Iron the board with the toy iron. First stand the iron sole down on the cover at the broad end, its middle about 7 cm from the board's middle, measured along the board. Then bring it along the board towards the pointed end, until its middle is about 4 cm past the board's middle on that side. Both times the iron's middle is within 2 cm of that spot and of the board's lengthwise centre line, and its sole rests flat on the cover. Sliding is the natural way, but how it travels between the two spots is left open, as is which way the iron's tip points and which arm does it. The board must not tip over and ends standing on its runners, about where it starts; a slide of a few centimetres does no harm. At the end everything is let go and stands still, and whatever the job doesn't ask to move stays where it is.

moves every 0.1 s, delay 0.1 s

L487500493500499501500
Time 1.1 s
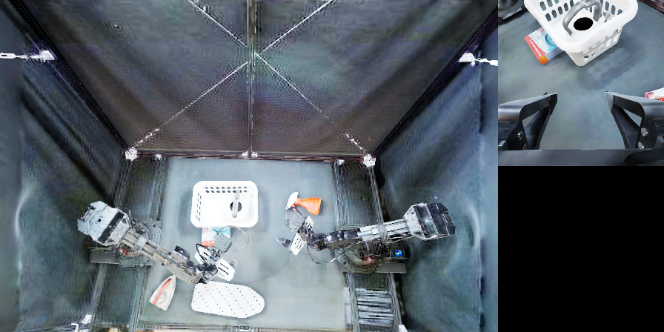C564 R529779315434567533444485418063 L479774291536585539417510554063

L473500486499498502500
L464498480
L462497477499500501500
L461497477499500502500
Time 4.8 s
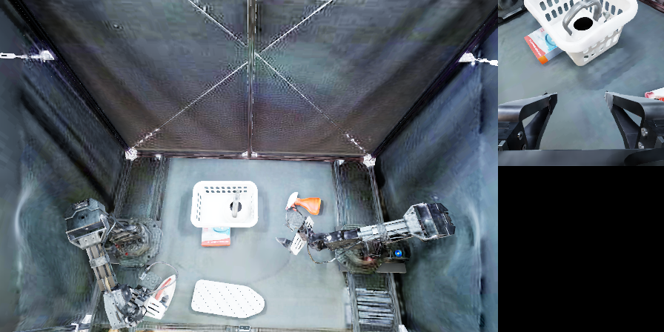C564 R529779315434567533444485418063 L416785261518591538409500542063

hold
hold
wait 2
L501509504499500500490
L503519508499501500490
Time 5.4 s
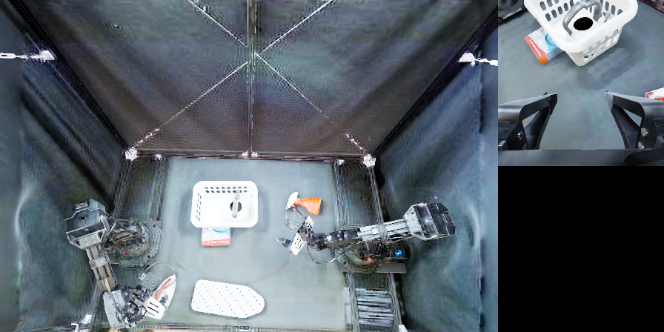C564 R529779315434567533444485418063 L415787262518591539410499543056

L504525510500501500494
L506523510
L506519509
L506515507
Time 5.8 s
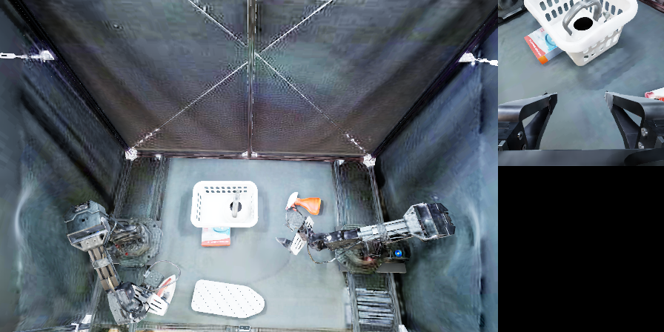C564 R529779315434567533444485418063 L416795265518591539410499544053

L504513506
L503511506
L504509506
L504508505
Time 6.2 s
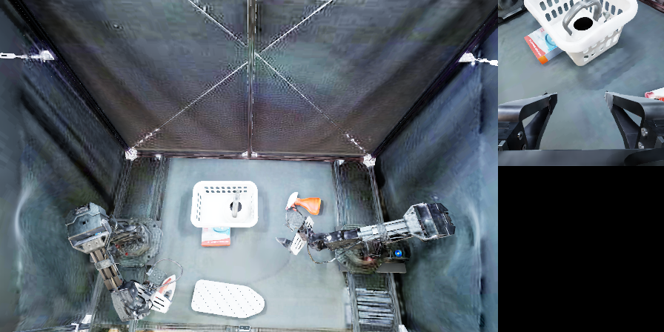C564 R529779315434567533444485418063 L417798266518591538410499544053

L504508505
L503508505
L503506504
L503503502
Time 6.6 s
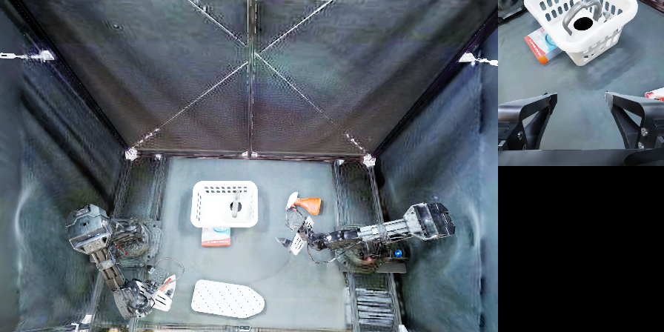C564 R529779315434567533444485418063 L417800267518591538410499544053

L502501502
L502501502
L502501502
L502501502
L502500501
L501500501
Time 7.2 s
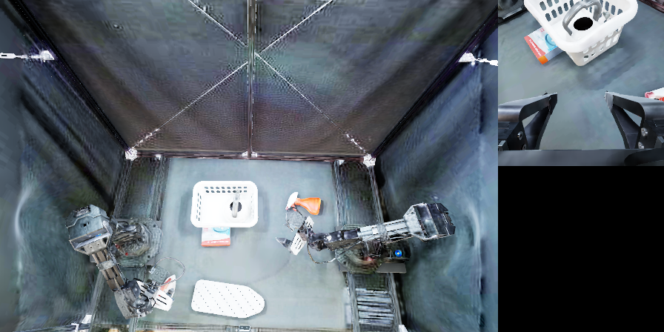C564 R529779315434567533444485418063 L418801267518590539410499543053

hold
hold
hold
L500500501500500500460
L499501500500500500460
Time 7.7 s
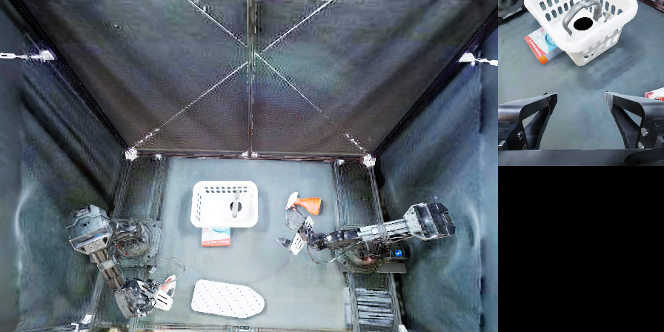C564 R529779315434567533444485418063 L418801267518590539410499543030

L500500500500500500461
L500500500500500500480
L500500500500500500491
L500500499500500500491
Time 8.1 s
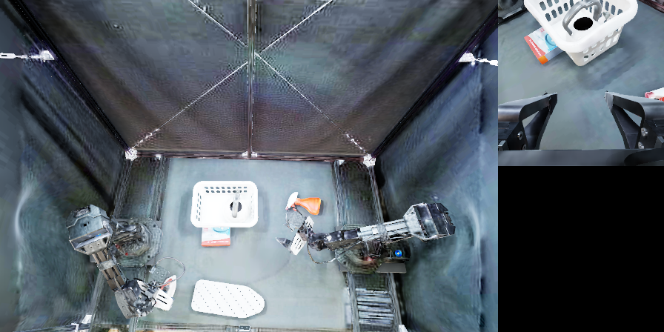C564 R529779315434567533444485418063 L418801267518590539410499543010

L500500500500500500491
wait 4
L502487499
L503475499
L511467495499507500491
L518466492498515499491
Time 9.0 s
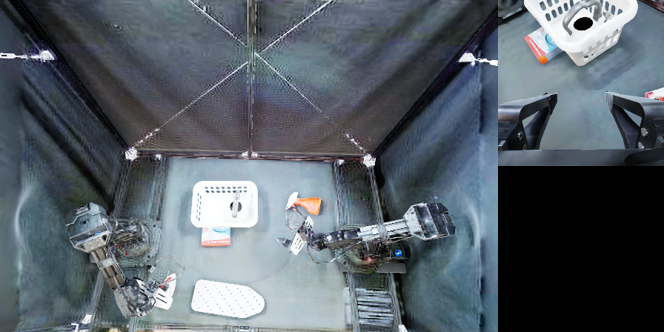C564 R529779315434567533444485418063 L419794268519590540413497548010

L524471490497519499491
L528476490497520499491
L531481489497521498491
L533483488497521498491
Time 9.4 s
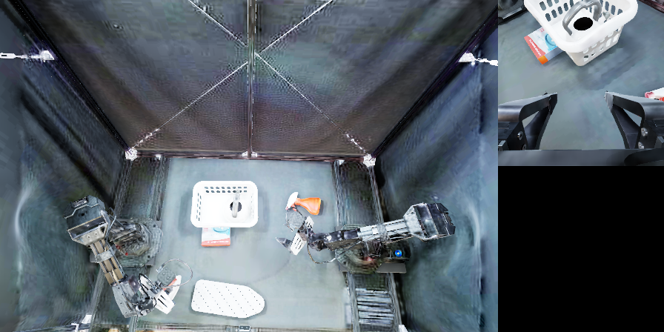C564 R529779315434567533444485418063 L426789267526590534426496567010

L534485487497522498491
L535486486497522498491
L535488486496521497491
L535489487497521497491
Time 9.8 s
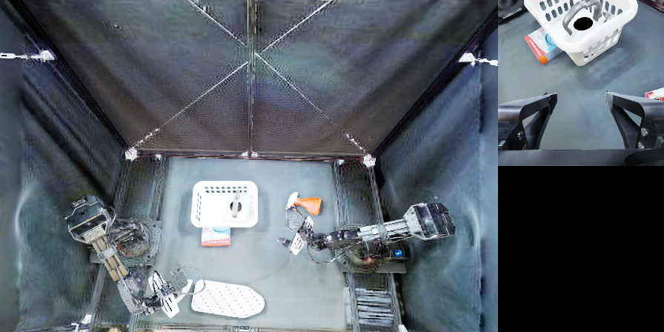C564 R529779315434567533444485418063 L437787264533591525447496585010

L536490487497522497491
L536492487497522498491
L537493486497521498491
L536494486497521498491
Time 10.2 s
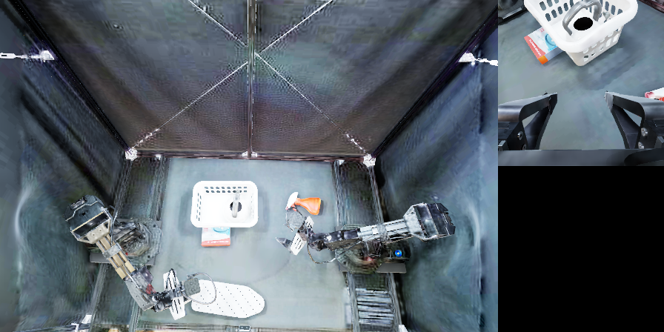C564 R529779315434567533444485418063 L447786262538591515472496596010

L535495485496521498491
L535496485496520498491
L526494488496513497491
L522495489497511497491
